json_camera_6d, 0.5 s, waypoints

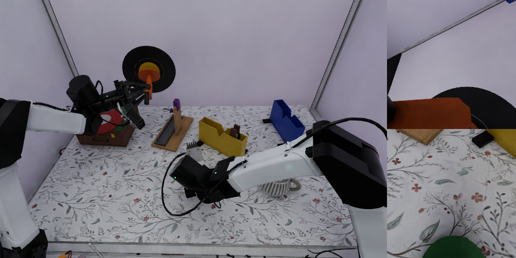R 10 161 718, -13 4 99, 97 -22 14, 20. L -148 -128 699, 93 -34 16, -3 37 93, 20. Camera 654, -2 -76 -65
{"right": {"position": [0.010, 0.161, 0.718], "rotation": [-0.222, -0.975, 0.009, 0.966, -0.219, 0.140], "gripper": 0.020}, "left": {"position": [-0.148, -0.128, 0.699], "rotation": [0.375, 0.866, -0.331, -0.028, 0.368, 0.930], "gripper": 0.020}}

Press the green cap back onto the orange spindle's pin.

{"right": {"position": [0.000, 0.138, 0.701], "rotation": [-0.182, -0.983, -0.016, 0.968, -0.182, 0.172], "gripper": 0.000}, "left": {"position": [-0.148, -0.129, 0.700], "rotation": [0.376, 0.866, -0.329, -0.028, 0.366, 0.930], "gripper": 0.000}}
